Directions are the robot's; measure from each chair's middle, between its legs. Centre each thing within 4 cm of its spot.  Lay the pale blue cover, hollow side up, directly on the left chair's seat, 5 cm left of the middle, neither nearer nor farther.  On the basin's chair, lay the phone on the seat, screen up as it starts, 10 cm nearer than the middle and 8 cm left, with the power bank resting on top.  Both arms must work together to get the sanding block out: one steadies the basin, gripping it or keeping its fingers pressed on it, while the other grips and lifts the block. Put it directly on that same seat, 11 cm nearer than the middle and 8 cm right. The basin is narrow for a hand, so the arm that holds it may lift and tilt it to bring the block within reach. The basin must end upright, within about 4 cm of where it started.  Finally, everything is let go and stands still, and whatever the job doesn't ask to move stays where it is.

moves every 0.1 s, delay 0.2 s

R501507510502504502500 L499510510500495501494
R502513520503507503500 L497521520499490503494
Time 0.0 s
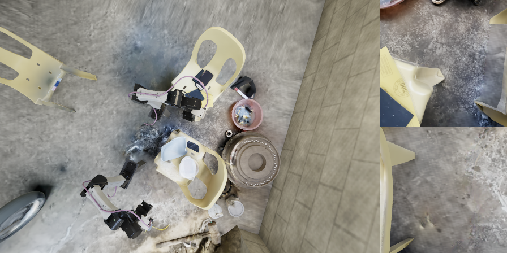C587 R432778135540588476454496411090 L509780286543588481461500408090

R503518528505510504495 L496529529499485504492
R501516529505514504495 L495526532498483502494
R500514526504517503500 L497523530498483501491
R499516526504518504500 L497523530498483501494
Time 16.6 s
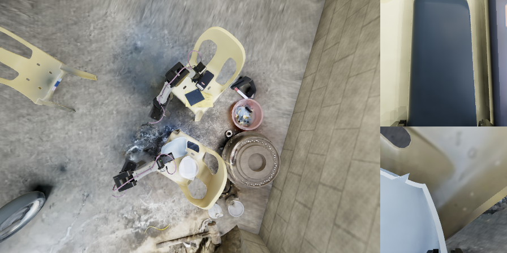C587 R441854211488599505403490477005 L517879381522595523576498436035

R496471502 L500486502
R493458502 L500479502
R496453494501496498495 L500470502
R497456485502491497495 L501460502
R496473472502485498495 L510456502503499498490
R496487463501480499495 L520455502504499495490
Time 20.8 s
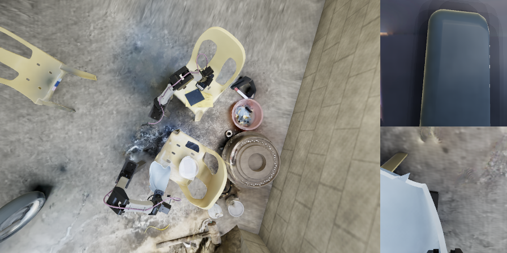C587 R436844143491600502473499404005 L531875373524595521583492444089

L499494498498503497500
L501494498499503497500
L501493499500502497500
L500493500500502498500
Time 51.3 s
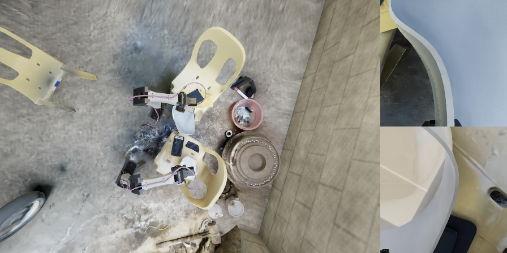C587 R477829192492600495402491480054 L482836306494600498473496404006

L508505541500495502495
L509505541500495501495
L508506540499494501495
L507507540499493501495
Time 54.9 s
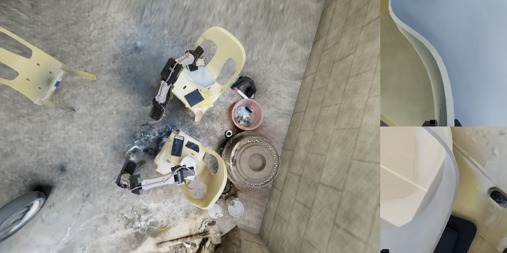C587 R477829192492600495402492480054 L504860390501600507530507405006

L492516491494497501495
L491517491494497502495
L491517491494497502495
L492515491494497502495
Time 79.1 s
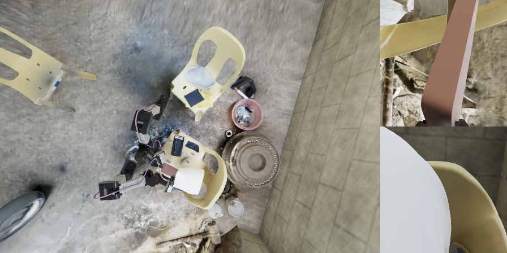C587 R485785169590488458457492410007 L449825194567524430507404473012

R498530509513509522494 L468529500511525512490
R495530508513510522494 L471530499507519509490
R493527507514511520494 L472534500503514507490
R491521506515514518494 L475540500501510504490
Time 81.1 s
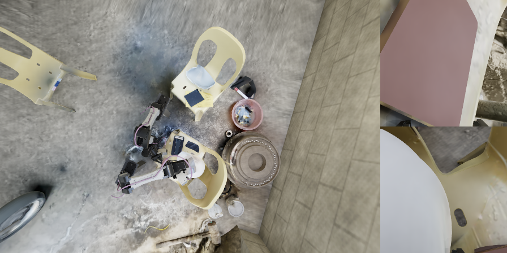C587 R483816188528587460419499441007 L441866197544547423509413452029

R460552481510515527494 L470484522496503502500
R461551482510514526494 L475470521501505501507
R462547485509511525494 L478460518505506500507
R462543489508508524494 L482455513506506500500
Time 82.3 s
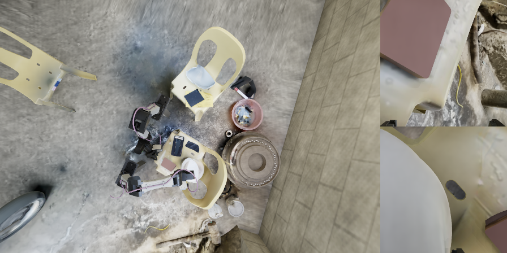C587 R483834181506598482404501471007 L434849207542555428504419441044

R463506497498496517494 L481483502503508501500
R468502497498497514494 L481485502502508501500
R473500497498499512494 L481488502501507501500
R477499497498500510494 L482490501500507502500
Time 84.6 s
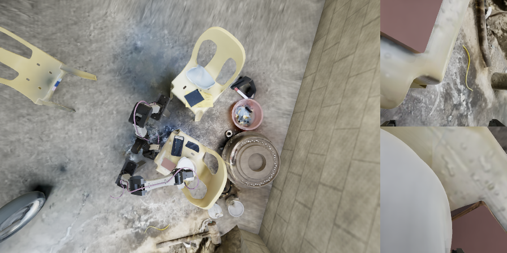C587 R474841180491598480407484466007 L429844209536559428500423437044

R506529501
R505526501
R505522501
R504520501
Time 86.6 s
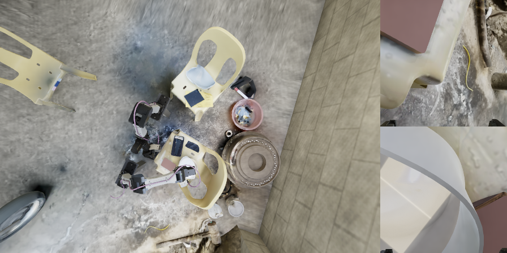C587 R478834185496598480407489466051 L429845209536559428500423437044

R468462489503501489506
R474467490503500487500
R487475493503500489500
R498482497502499491500
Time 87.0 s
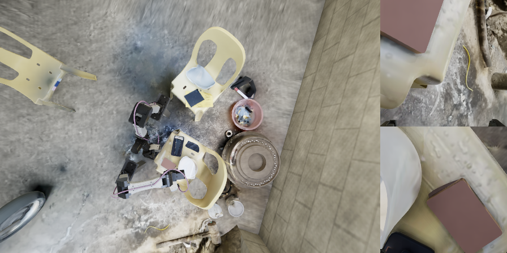C587 R464821182501598481406495466059 L429845209536559428500423437044

R506489500502498493500
R505494500502498495500
R504493500502498496500
R504492500502499496500
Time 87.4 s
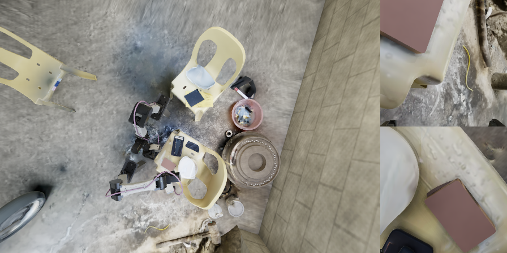C587 R461818181506598481406500467059 L429845209536559428500423437044

R504492500501499496500
R503492500501499496500
R502494500501499497500
R501497500
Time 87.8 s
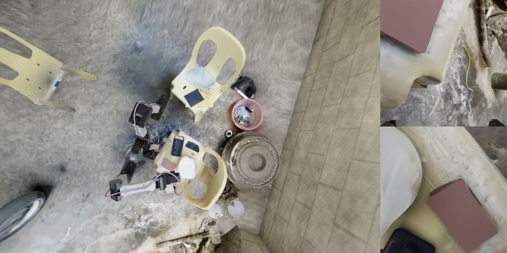C587 R461817181508598482406502466059 L429845209536559428500423437044

hold
hold
hold
hold
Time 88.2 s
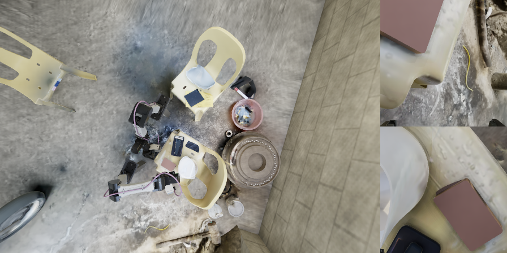C587 R462815181511598483406505466059 L429845209536559428500423437044

hold
hold
hold
hold
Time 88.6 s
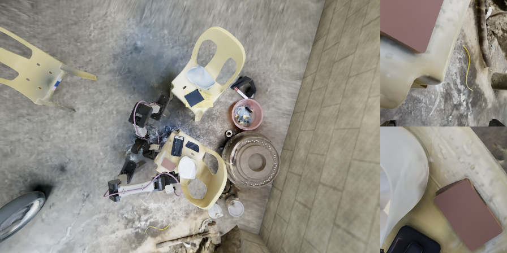C587 R462815181511598483406505466059 L429845209536559428500423437044

hold
hold
hold
hold
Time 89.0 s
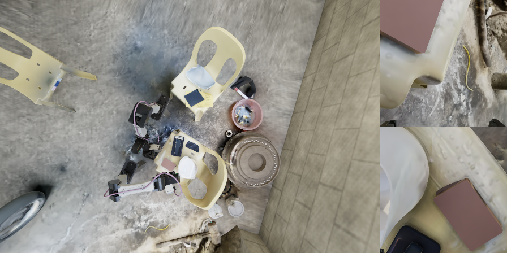C587 R462815181511598483406505466059 L429845209536559428500423437044

hold
hold
hold
hold
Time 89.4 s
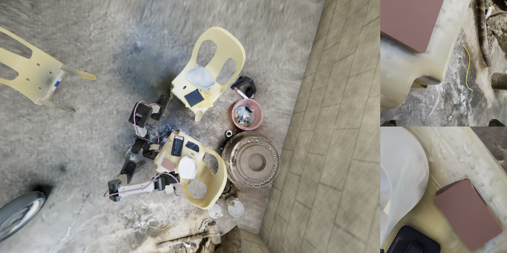C587 R462815181511598483406505466059 L429845209536559428500423437044

done
